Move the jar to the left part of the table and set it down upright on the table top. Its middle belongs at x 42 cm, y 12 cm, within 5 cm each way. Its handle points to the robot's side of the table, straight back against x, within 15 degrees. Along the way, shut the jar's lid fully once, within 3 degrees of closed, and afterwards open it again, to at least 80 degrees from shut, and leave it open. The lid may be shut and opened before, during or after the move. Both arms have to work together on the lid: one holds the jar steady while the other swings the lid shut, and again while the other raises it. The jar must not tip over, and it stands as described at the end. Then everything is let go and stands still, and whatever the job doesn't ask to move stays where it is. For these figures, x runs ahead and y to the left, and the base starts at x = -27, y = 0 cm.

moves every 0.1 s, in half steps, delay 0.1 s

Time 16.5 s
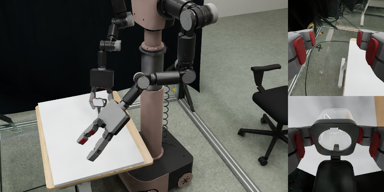C534 R429809668499595470600498490058e450695754 L429758521435566463451501587106e550694586 E500561

R525508489503460499490e466488475
R523508492503458499490e467486474
R520506493501458498490e466482471
R516504496501458498490e465480473
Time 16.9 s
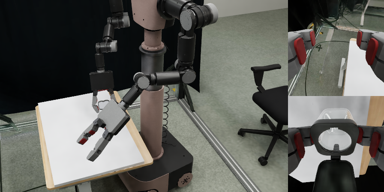C534 R435811666510596472597497523058e443691748 L429758521435566463451501587106e550694586 E500561

R513502498500458500490e465480473
R508498498498462499490e467478476
R504496500497464498490e469478477
R500492500496468500490e471478478
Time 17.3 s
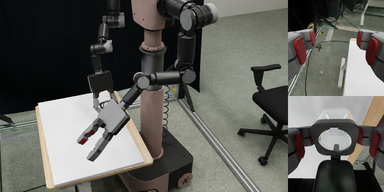C534 R437811666519595476585496552058e436687743 L429758521435566463451501587106e550694586 E500561

R496492500497472501490e473478479
R495492501497474501490e476476477
R491490499496478500490e481480482
R492492498497484498490e486482485
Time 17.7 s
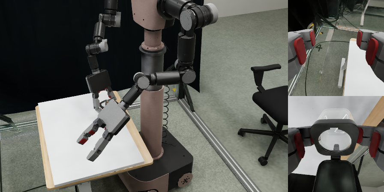C534 R437809666524594477573498569058e431683739 L429758521435566463451501587106e550694586 E500561

R497494498498490499490e489486487
R497496498499494502490e493494496
Re498498499
hold
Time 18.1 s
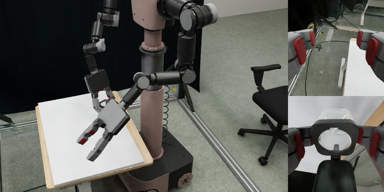C534 R436808665525594478569498572058e430681737 L429758521435566463451501587106e550694586 E500561

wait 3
L495504509500502500500e500500500
L483516529498510499500e500500500
L469532561497522498500e503500499
L461548591495530497500e504502498
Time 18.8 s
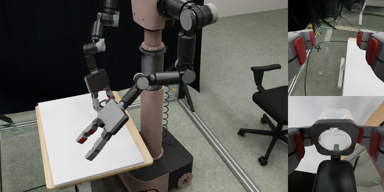C534 R436808665525594478569498572058e429681737 L425761527432565467458503591106e550694586 E500561

L459562619495538497500e504502498
L464574646495544497500e504502498
L479584668495548497500e505502499
L497590688495554497500e504502500
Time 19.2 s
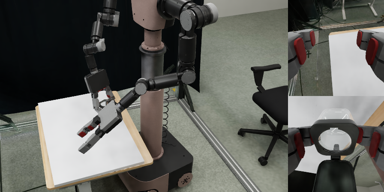C534 R436808665525594478569498572058e429681737 L417776558426566488490507599106e551695585 E500561

L519590698498554499500e504502500
L545588702500554500500e505502499
L570584698501554498500e504502500
L588574687503552499500e504502500
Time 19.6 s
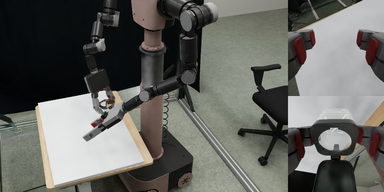C534 R436808665525594478569498572058e430681737 L425795603427566518532509594106e552695585 E500561

L598562670505546499500e503502502
L604550648507540500500e504502500
L601538621506536501500e504502500
L591530594505528499500e502502501
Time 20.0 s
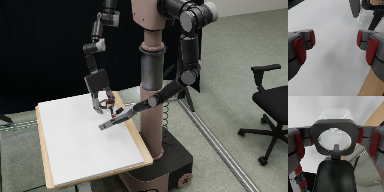C534 R436808665525594478569498572058e430681737 L447806636437564543560505580106e553696585 E500561

L569520565504520498500e502500501
L539510536503512499500e500500500
L515504513e500500500
hold
